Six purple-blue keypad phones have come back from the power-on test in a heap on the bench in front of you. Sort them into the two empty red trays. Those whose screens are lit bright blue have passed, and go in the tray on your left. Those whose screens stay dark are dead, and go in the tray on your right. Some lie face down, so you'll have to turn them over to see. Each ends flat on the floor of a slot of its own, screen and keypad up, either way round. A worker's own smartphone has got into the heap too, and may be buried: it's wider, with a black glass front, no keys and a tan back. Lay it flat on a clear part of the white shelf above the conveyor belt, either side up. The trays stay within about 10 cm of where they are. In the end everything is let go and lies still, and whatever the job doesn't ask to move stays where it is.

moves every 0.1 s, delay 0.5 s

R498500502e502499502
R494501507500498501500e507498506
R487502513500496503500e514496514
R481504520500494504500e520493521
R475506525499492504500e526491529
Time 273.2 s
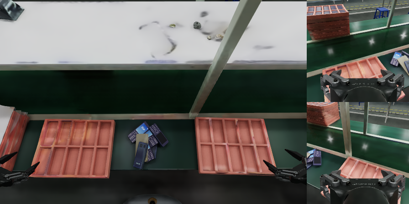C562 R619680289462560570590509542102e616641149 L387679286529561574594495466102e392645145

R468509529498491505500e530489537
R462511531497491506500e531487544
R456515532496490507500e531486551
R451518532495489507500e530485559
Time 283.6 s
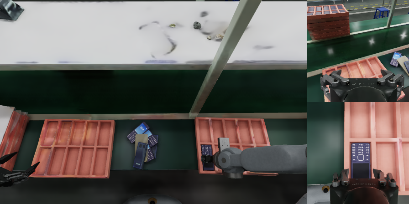C562 R577747294494598519600507493063e615593268 L387679286529561574594495466102e392645145

R498483498500500500508
R492477490500500500506
R488475482
R483472476e508485481
R481470475e510486479
R485481484
R493493495
hold
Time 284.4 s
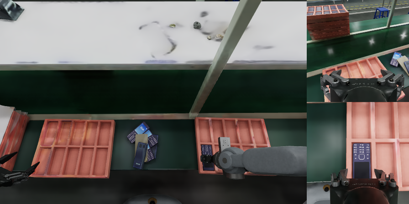C562 R574738290495598519600506493070e616588263 L387679286529561574594495466102e392645145

hold
hold
L503500503e498499502
L511499513501503499500e490497507
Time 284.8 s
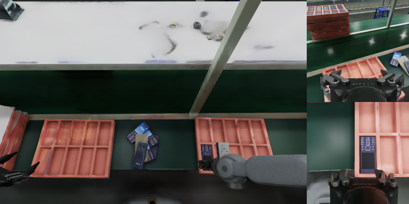C562 R570732285494598519600507494070e618585259 L387679286529561574594495466102e392645145

L525500525503507498500e480494515
L537500535504509497500e472490523
L549502541503511495500e466487531
L563503545503512494500e460485541
L572507545502512492500e460483548
L581512540500511490500e460481557
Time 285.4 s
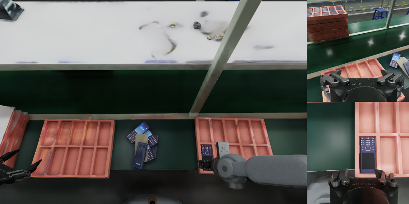C562 R570732285494598519600507494070e618585259 L394678293534558574592495461102e386643151

L585518533497510489500e463480564
L588526523494508488500e469480571
L586535514490505489500e475481576
L582545502486503491500e483482580
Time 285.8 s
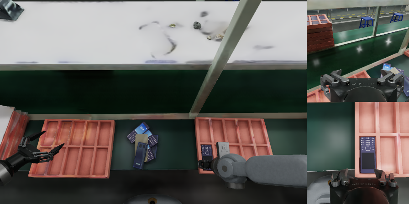C562 R570732285495598519600507493070e618585259 L416679309549551571585489449102e374638166

L574553490483502494500e491484582
L564561479481500498500e499487580
L552564470480498501500e507489578
L539567460479498505500e513489573
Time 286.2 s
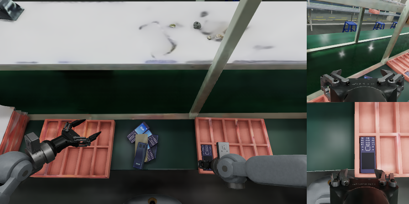C562 R570732285495598519600507493070e618585259 L455690320564548560576469443102e362630199

L525565456480498508500e518493566
L514559454482498510500e520495557
L504552455485498511500e521497548
L499541461488499510500e519498538
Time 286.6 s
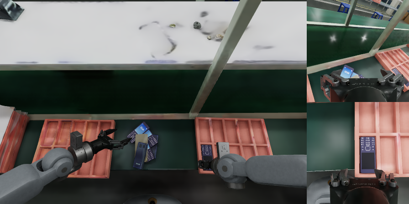C562 R570732285494598519600507493070e618585259 L477711313565559549576455454102e362625227

L496530469491499508500e515499527
L497517482495499505500e509500516
L499507491497500502500e504500506
L500501497
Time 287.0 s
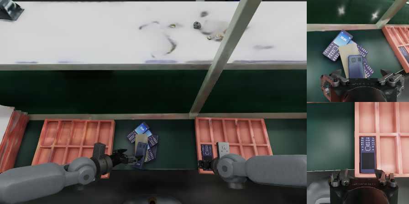C562 R570732285494598519600507493070e618585259 L482735296553578534584457468102e369622250

hold
hold
hold
hold
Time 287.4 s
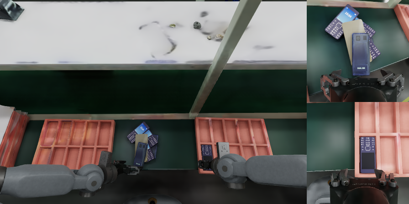C562 R570732285494598519600507493070e618585259 L481744287546585528588461473102e374622259

L501502501500500500469
L502503502500500500469
L502503504500500500477
L503503505501500500493
L503503504e508496512
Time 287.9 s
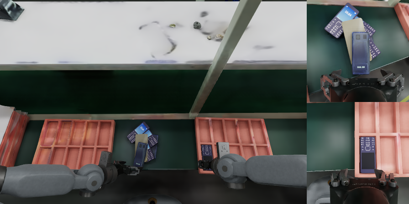C562 R570732285494598519600507493070e618585259 L481744287546585527588461473102e375622259

L502503503e508495512
L501503503
L501504503
L502504503
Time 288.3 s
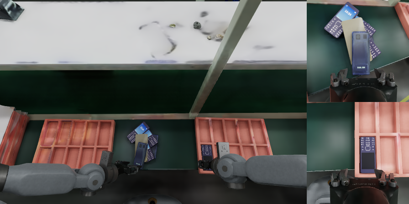C562 R570732285494598519600507493070e618585259 L482745288546585527588461473072e376622261

L503503504
L503503504e508497511
L502503503e509495511
L501504502
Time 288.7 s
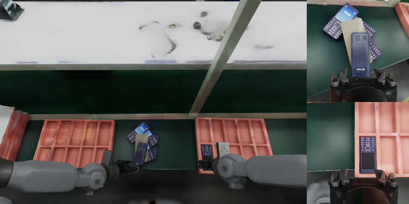C562 R570732285494598519600507493070e618585259 L483746289546585527588462472071e378621265

L501505502
L502505502
L502504503
L503503503e508497509
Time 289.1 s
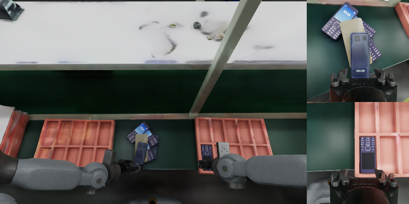C562 R570732285494598519600507493070e618585259 L484747290546584528588461472071e381621267

L503503503e509496510
L500502502500500500460
L499501501500499500460
L499501501500499500460
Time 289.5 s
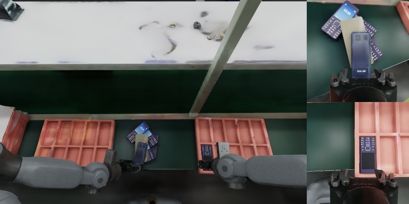C562 R570732285494598519600507493070e618585259 L485749290546585528588461473071e383621270

L500500500500500500460
L500500500500500500460
L500500500500500500460
hold
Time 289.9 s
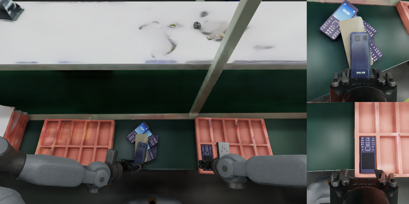C562 R570732285494598519600507493070e618585259 L485750291546585528588461473054e385621272

hold
hold
hold
R496497502501499503506 L499494499
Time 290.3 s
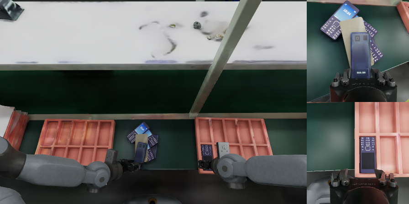C562 R570732285494598519600507493070e619585258 L485750291546585528588461473054e384620271

R492494504502497505506 L498488499
R492493504503497506500 L498486499
R492493504503498506500e513502484 L498486500
R492493503502498506500 L498485500500500499490
R491493505503497506500 L499485501501501498490
R492493505503497506500 L499485500
R491493504503498506500 L499485500501501498490
R492492505503498506500 L501484502501501497490
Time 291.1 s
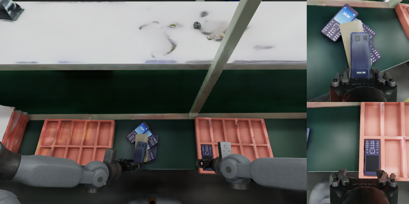C562 R567730287486596522599515498075e621584253 L484745291546585528588461473054e382617268

R491493504503497506500 L501486504502501496490
R492493505503497506500 L502485505503502496490
R492493505503498506500 L501486504502502496490
R493493506503498506500 L502485505502502495490
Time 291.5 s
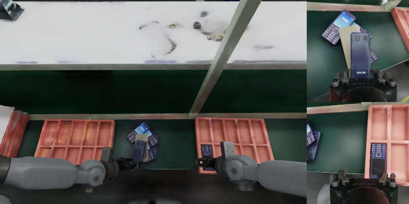C562 R562727289475593526597525503075e626585247 L484738291549583528586459471054e378614263

R496495504502499504500 L501491504501501497490
R491491507504497507500 L502487508503502495490
R481485511506494513500 L506479512505504490490
R480482513507494515500 L505477516506504488490
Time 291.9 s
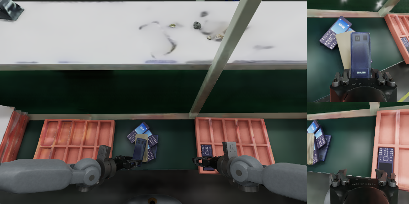C562 R558724291466589529594533508075e628586242 L485732293555579528583454468054e375612258

R481482514508494515500 L505478516506504489490
R480482514507494516500 L505478516506504489490
R481483514507494515500 L505477517506505489490
R481484514508494515500 L505477518506504488490
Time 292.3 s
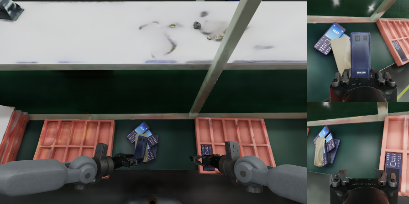C562 R552720295451581532587545517075e632589237 L488725295565570529575446462054e372612253

R479483514508494516500 L505478518506504488490
R480483514507494515500 L505479517506504489490
R480483514507494515500 L506478518506504489490
R480483514507493515500 L507477517506505489490
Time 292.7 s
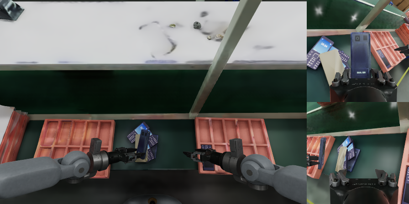C562 R543713300431564534573561532075e636596233 L491715300578556528561437453054e369614249

R480485513507493515500 L506477517506505489490
R480485514508493515500 L505477517506504488490
R479486512507493515500 L505478517506504488490
R479486513507493515500 L506479517506504489490
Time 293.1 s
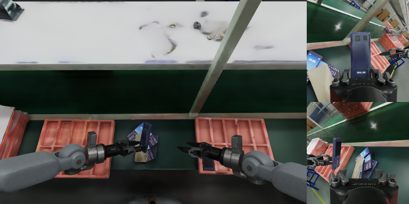C562 R534706305417545533556570544075e638604235 L494707305588541526548431445054e370615250

R478485512507493515500 L507478518506504489490
R479486513507494514500 L507477517506504488490
R478485512507493515500 L506477517506504488490
R478485512507493515500 L505479516506504489490
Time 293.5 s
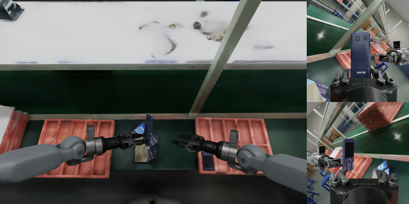C562 R525698311406521528534575557075e636610245 L497697310595522521531428437054e372618255

R478486513507493514500 L505480516506504490490
R482489511506495512500 L505484513505503492490e515502520
R485491509505496510500 L504487511504502494490e515499519
R492497505503498505500e487507513 L501495506502502497490
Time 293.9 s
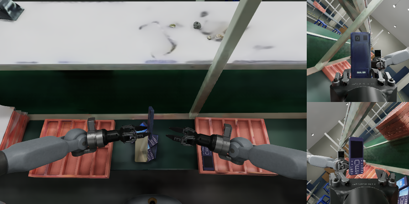C562 R514690317402494518508572569075e629619260 L500686316599501515511429430054e377622263

R496500503e493500507 L499500504
L500501502
hold
hold
